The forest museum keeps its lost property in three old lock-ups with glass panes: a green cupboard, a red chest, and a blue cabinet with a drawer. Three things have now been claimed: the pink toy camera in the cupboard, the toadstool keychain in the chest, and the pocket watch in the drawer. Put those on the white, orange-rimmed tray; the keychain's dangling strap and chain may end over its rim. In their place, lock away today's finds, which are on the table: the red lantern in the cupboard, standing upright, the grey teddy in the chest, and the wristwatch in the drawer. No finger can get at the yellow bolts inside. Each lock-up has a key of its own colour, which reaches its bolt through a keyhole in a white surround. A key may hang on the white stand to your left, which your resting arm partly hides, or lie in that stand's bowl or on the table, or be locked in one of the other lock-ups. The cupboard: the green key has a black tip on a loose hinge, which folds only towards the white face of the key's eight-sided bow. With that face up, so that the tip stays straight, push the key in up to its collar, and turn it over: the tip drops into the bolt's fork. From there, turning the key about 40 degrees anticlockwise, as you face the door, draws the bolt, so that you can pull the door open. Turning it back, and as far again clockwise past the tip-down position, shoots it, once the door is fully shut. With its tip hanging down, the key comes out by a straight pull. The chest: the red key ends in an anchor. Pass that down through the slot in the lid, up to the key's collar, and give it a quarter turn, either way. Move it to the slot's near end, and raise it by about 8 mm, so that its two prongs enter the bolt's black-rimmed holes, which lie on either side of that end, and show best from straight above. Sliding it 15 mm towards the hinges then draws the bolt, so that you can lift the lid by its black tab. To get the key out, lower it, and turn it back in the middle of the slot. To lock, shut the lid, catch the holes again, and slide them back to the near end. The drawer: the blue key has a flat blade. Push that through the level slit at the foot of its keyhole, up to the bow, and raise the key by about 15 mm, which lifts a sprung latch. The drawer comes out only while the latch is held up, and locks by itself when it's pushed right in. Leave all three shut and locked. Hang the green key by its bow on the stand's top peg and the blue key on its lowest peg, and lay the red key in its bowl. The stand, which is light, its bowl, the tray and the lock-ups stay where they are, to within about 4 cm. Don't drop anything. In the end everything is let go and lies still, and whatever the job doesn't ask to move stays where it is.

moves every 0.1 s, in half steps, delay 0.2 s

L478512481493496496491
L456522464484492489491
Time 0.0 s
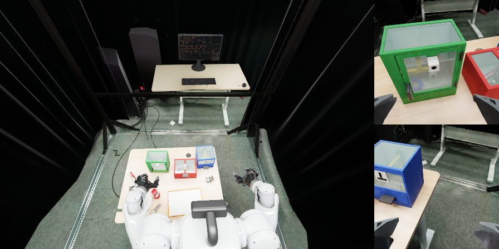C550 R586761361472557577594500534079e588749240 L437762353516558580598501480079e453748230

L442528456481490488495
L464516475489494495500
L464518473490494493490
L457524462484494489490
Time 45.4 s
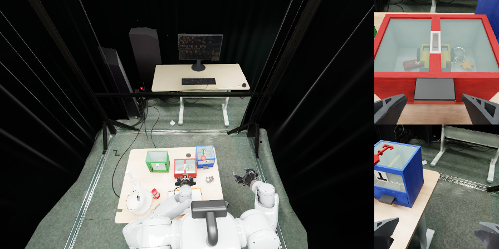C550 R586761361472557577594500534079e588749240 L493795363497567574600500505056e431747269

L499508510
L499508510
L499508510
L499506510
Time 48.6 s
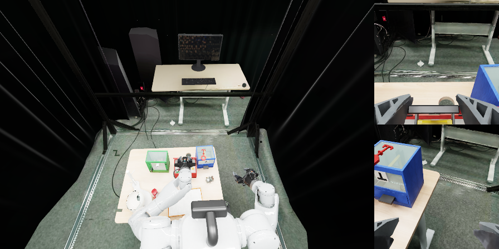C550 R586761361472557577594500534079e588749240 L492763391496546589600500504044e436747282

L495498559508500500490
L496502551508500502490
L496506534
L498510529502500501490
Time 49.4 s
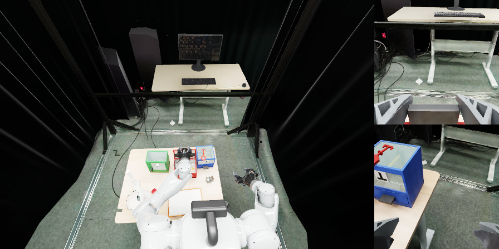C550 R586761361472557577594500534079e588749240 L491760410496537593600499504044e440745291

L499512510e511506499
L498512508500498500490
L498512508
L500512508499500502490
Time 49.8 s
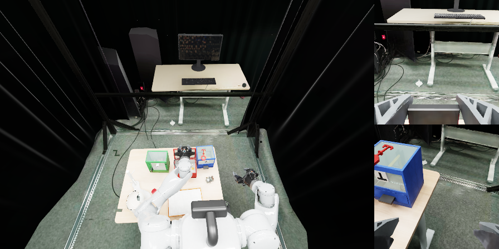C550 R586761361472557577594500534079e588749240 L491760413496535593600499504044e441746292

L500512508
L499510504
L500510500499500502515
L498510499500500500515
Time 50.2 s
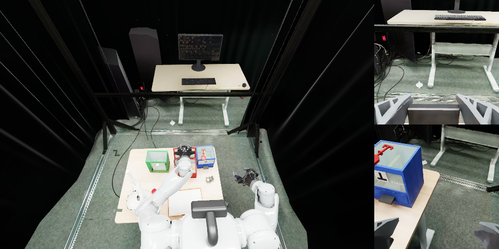C550 R586761361472557577594500534079e588749240 L491761415496535594600500505044e442745293

L499510498500500500512
L501504498
L501504498
hold
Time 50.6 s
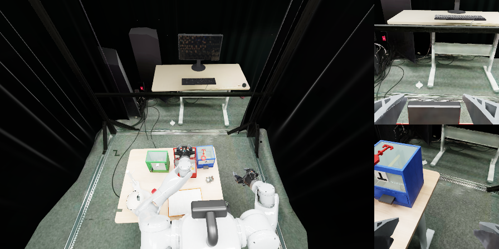C550 R586761361472557577594500534079e588749240 L491761415496534594600499505057e442745293

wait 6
R477498508499488496500 L498490472498502501500
R455498518498478491500 L497478445
R453496520500478492500 L500472444500504500500
R446496522501474490494 L489478457493516504500
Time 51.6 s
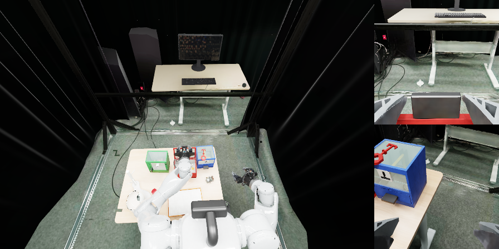C550 R582761362468559574591498541079e592749242 L490760409496536593600501504057e439745291

R436496525499468487493 L474482467487524509500
R455496518498478491500 L473478484494516507500
R457496519498478491500 L477480485492518506500
R441496523499470489500 L473482478487526509500e446464484
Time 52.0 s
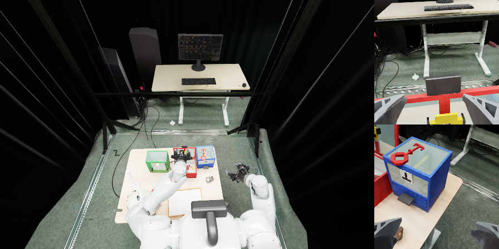C550 R573760366460561568583493555073e599748250 L487758402505541591600505493057e430742286

R457494519500480492500 L472478490494516507500e462474487
R457494519501480490494 L474482488492516506500
R443496523499470487494 L471484477487526509500
R459496519500478492500 L470476489493516508500
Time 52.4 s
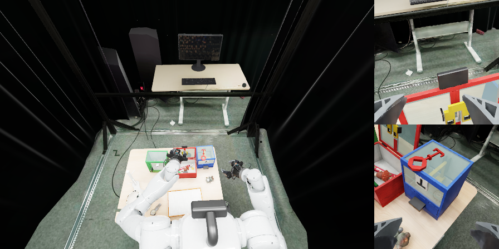C550 R562760370453565560571488569070e607746261 L483757398517551584597508475057e420735283

R458494521500480492500 L474482488493516508500
R441498523499470487500 L476488476487526509500
R459494519501478490500 L470486487491516508500
R459496519501480490494e495492559 L470488487491516510500e466442501
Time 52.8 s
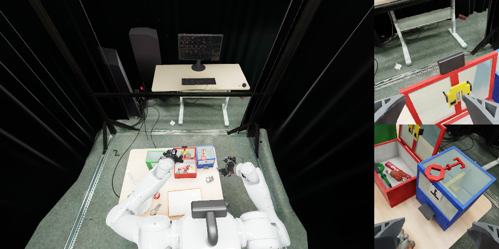C550 R553759373448568551558484580067e610744272 L478754394526558578592511461057e413727282

R442504521499470487494e490488576 L470498475484524512500e461428499
R430504526499464487493 L456500473482524518500
R436506527500466485500 L458502471482524518500
R439512524503468484495 L458506471483524516500
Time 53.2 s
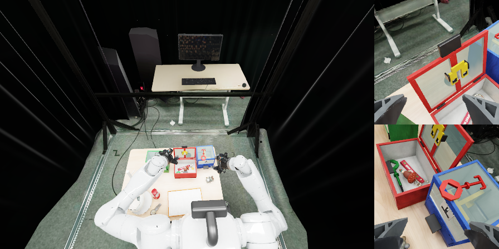C550 R542760377444573540539481590061e610741286 L472754389532567567583513446057e405715281

R436516521503466484500 L458512471480524517500
R437522515501466484495 L459518467480524519500
R441524516501466484500 L459520467480522517500
R442530512501466484494 L460524466480520519500
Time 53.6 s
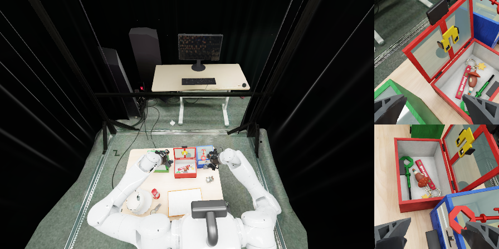C550 R529764380445579526514477596054e606736302 L464757382534580550569514429057e402706281

R442536512503468482500e466468561 L460526466480522519500
R444542507503468482494e465466556 L462526464480522519500
R452546507504468480500 L460528466480520519500
R450548506502468480495 L464526465480522519500
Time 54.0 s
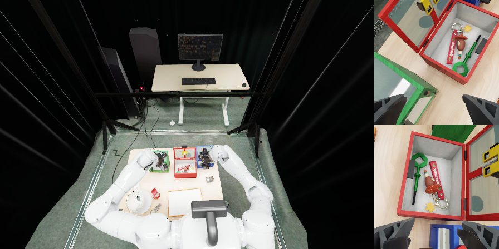C550 R516773383451586513484476596046e596731315 L455763373528592529552511415057e401700284

R449550504501468482500 L466526465480524519500
R468528503501482490500 L482514482489512509500
R475526501501484490500e472478525 L484514483489510509500
R472530504503480488500e465474527 L478516477486514513500
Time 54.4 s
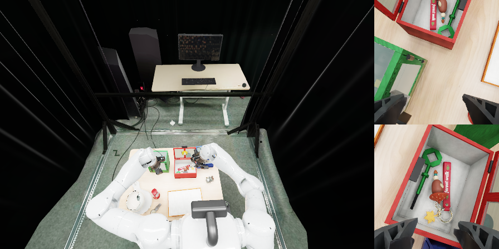C550 R508781383459591506463478590042e587727323 L449768367520597514539506408057e402698287

R470530504503480488500 L481516478487514511500
R482516503500488494500 L490508491494508505500
R487514502500492494492
R485516502502490494492 Le499486504
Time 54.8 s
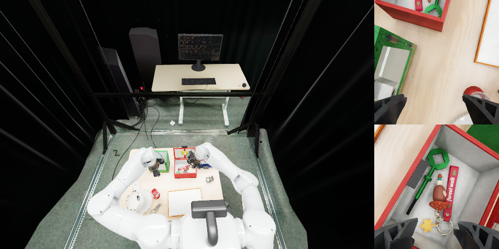C550 R503787384465594502451480585042e580724327 L445771363513599505531500405057e403697289

R482516499502490494500 Le499484504
R487512501502492494500e483482514 L496498499
R489508501501494496500e488480513
R494506505501494496500
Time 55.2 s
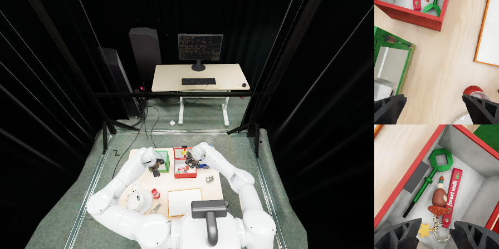C550 R500790384468595500445481581034e576723328 L445772363513599505530500405057e402696289

R493508502501494498500
R492508500501496498500
R491508502501496496500
R491506502
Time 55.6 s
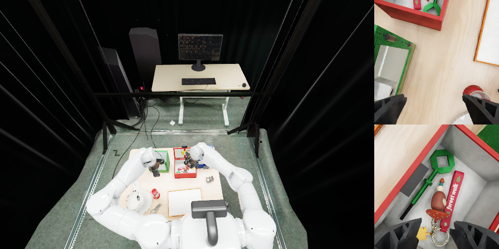C550 R499792384470596499441482579034e573721330 L444772363513599505530500405057e402695289

R496502501
Re500490506
Re501490504
R505500504
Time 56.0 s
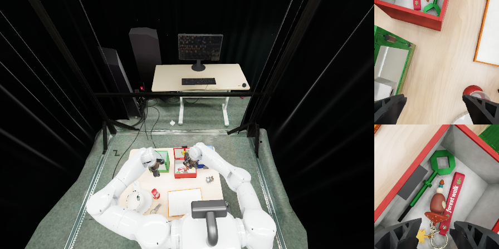C550 R497792384471596499440483578034e571720330 L445771363513599505530500405057e402695289

hold
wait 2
R496528505499494502500
R493554508498492506500
R496544501497496503500
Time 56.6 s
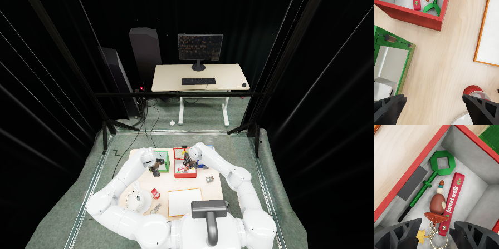C550 R497794385471596499438482577034e570720330 L445771363513599505530500405057e402695289

R493534496
R486536498
R491528495
R493524496
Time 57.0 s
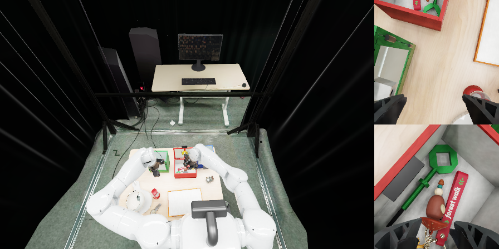C550 R496801386469595498437481576034e567721330 L445771363513599505530500405057e402695289

R490526499
R489528495
R493516496
R495512496
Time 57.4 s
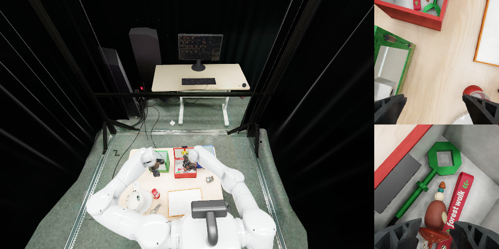C550 R494807385469595498437481576034e562722329 L445771363513599505530500405057e402695289

R494514498
R493514496
R495512496
R495512496
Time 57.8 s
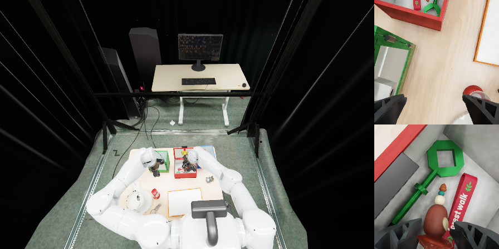C550 R494809385469595498437482576034e560723328 L445771363513599505530500405057e402695289

R495512496
R495510496
R496508499
R496506499499500502466
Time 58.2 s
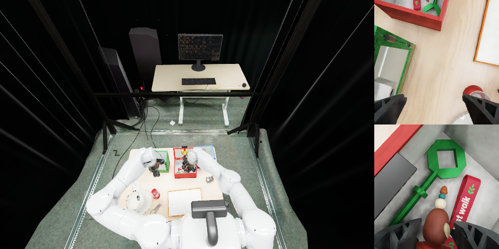C550 R493811385469595498437482576034e558723328 L445771363513599505530500405057e402695289

R498502499500500500466
R501502498500500500476
R501502498500500500476
R501502498500500500476
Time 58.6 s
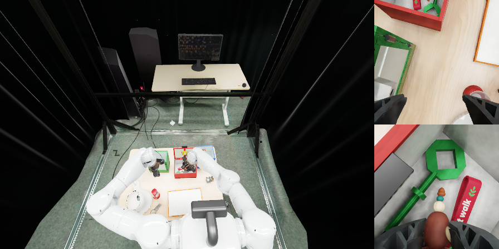C550 R492812385469595498437481576025e557723328 L445771363513599505530500405057e402695289

hold
hold
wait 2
R509474498
R519444499
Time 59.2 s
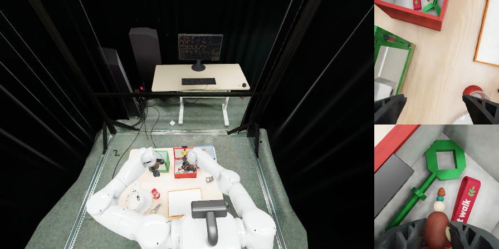C550 R492812385469595498437481576025e559723328 L445771363513599505530500405057e402695289

R521428506
R512446508
R507444504
R509432498
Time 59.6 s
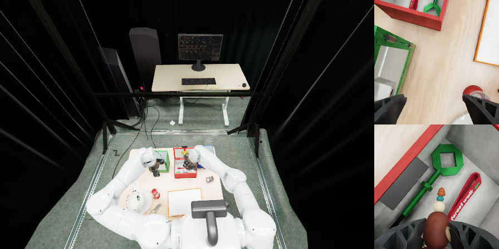C550 R496802385469595498437482576025e567721329 L445771363513599505530500405057e402695289

R509422505
R505446506
R498446501
R493434494 Le501488504
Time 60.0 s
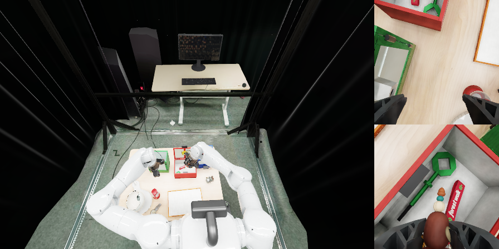C550 R498790385469595498437481576025e573718331 L445771363513599505530500405057e402695289

R490420499 Le501486504
R493444502
R492444500
R492434493e510456515
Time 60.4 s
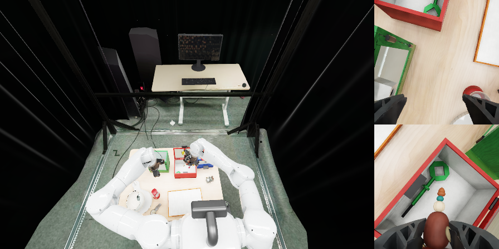C550 R497778384469595498437481576025e575714333 L444771363513599505531500405057e402694289

R487420496e509446519
R497446503
R500452485499502498490
R506446466493506496490
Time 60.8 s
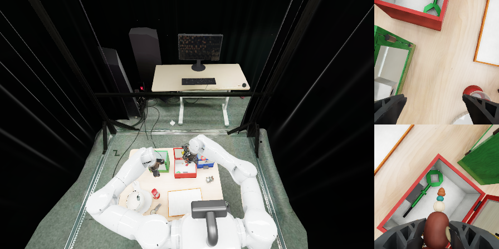C550 R495767382469595497438482576025e577708335 L445771363513599505530500405057e402694289

R501450473e516456509
R511474462493506496490e525460507
R530494448489512488490
R526498439489512488490
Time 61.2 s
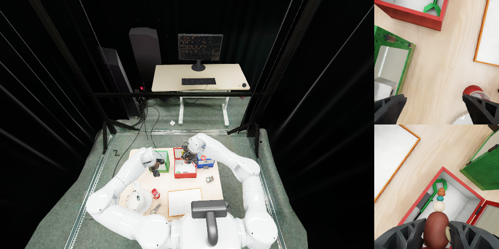C550 R496758376470595494440486579025e579703336 L445771363513599505530500405057e402694289

R524514440492508493490
R524528440491506495490e535490494
R525538441492506493490e535488494
R527542456498502493490 Le501488504
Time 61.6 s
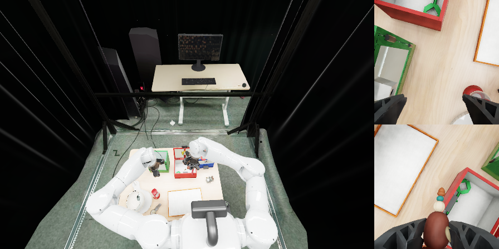C550 R501760364476596489446496584025e585702335 L445771363513599505530500405057e402693289

R521550456 Le501488504
R521558456
R513540468
R512538466e519504491
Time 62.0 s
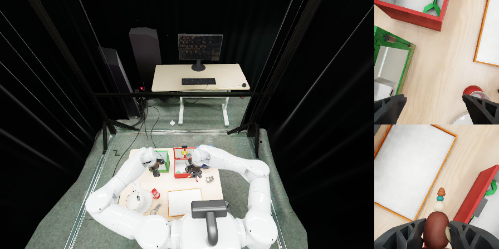C550 R506770354478597487448500586025e591703333 L445771363513599505530500405057e402692290

R512544460e522508490
R518552451
R509532467
R509530463 L528502498493504504491
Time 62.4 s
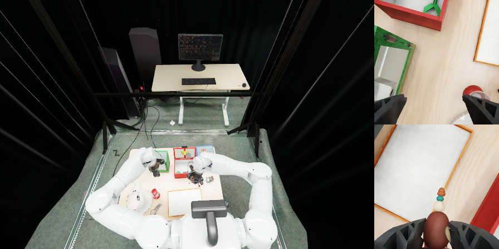C550 R509780346478597487448499586025e596706330 L445771363513599505530500405057e403692291

R506538456 L556506495486508506491
R508546442 L570506497484512506495
R509546440 L562512503486510506490
R509542440 L560516507488510507491
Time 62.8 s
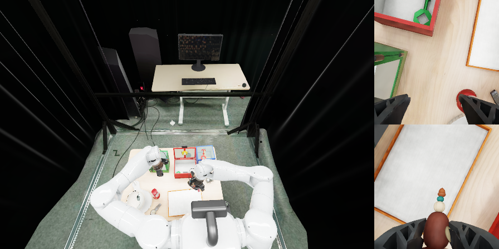C550 R510786339478597487448499586025e598710328 L452772362511599497527495404049e406692297

R509538446 L552516507490510507495
R507540448 L544524521492510506492e548492558
R506544450 L541536537494510505492e556496560
R506538456 L527532535498508506500
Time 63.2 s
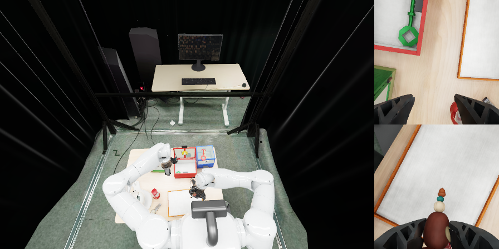C550 R512796327478597488448499586025e601716324 L466776364506599487518487403037e415693310

R506538464 L523534536501508504493
R506544471 L525542543501510504493
R509548476 L526544541499510504500
R510542488e502526480 L522538538499508504493
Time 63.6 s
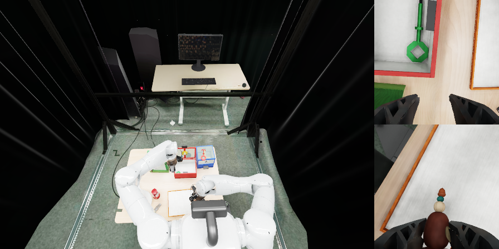C550 R512802319477596486447500585025e601720321 L471782371502599487512487402029e424694318

R504528487e501522482 L517532534501506504494e550506529
R499522487 L515528527e541502522
R500516494 L508520523501504504500
R500514494 L507516519
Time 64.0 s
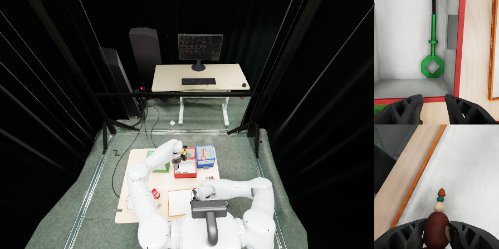C550 R514810316478597487448500585024e601725318 L476789378499599487507487401021e435697325

R499512496 L509516513499504502500
R501508498 L502510507
R502510501 L501504502
R502512501
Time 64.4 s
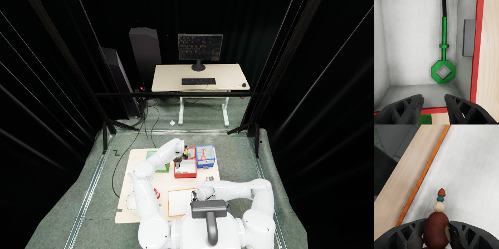C550 R513812315478597486448500585024e601726317 L477792382497599488504488401021e440698327

R500512500
R496510499
R496510499
R498512501
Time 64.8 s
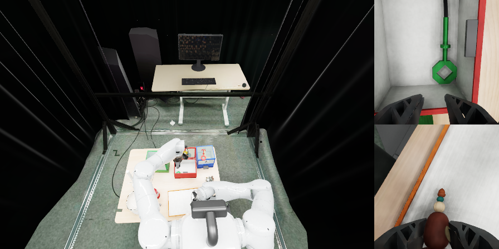C550 R514814314478597486448501585024e601727316 L477793382497599488504488401021e441698328

R498510506
R498508506502502501517 Le501490502
R498504506502502501517 Le499490502
R499500504500500500513 L495498503
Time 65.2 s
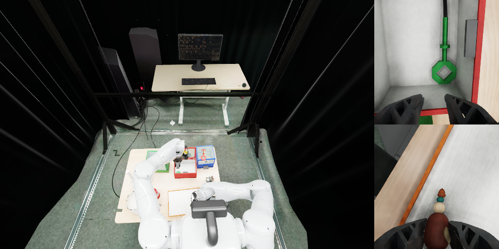C550 R514816314478597486448501585025e601728316 L478793382497599487504487401021e441698328

hold
R497498503
R498498501
hold
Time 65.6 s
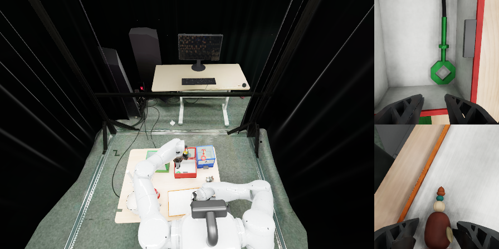C550 R514816314478597486448501586039e601728316 L478793382497599487504487401021e441697328

hold
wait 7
R500470500 L501518498
R500440500 L501534496500498500500
R498428506 L502542492
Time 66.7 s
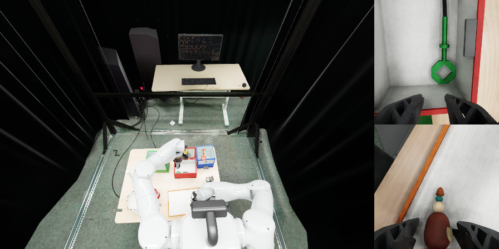C550 R514814313479597486448501586039e601727316 L477794382497599488504488401021e441698328

R509434519502502501500 L502544492500498500500
R518438532 L502548492
R514462529 L502532492
R519486541502506501506e519490493 L504528495
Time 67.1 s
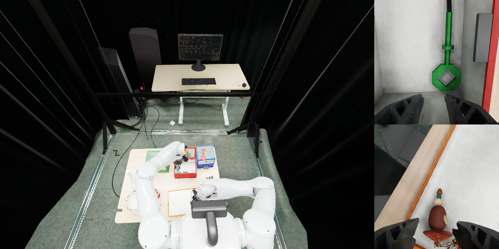C550 R514802315478597485448501586039e604722318 L477801381497599488505489401021e443702328

R533498553500506500506e525492486 L502532499
R539502561502508501500 L502534494
R539502561502508501505 L502526494
R540502564501508498500 L501520496
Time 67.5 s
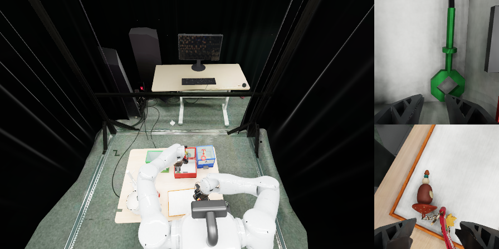C550 R519798324477596487450500587045e608719318 L477808380497599488505488401021e444705327

R541502566501508498500 L503518497
R539502566501508498500 L501516496
R541502566501510498500 L501516496
R539500566500508500500 L501514498
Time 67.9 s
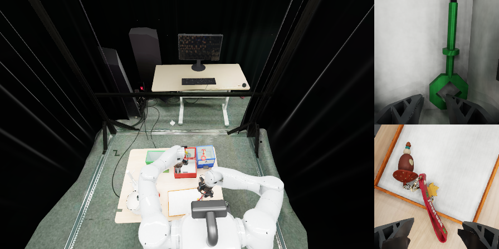C550 R527799338477596488455500589049e611716317 L477812380497599488505488401021e446708327

R541502566500508500508 L502508499
R541502566502508499508 L502504499
R539502559502508499505
R524502538
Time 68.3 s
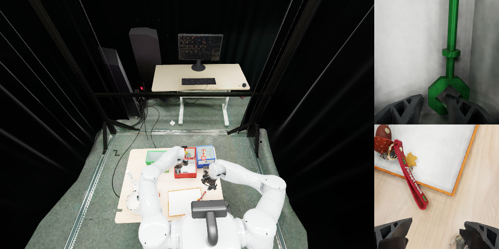C550 R533799349476596489458500591055e612714317 L477814379497599488505488401021e446709327

R522502531501504498505
R519500528
R518500530500504500500e496508499
R514500525e497510497
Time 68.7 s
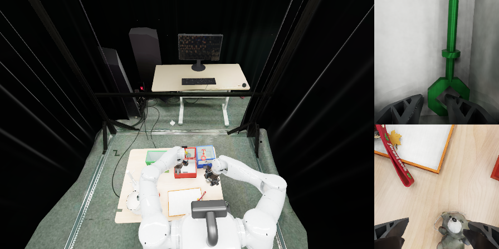C550 R539799357476597490461500592060e612713317 L477814379497599488505488401021e446709327

R511504518
R509502513
R507502510500502500500
R507500512
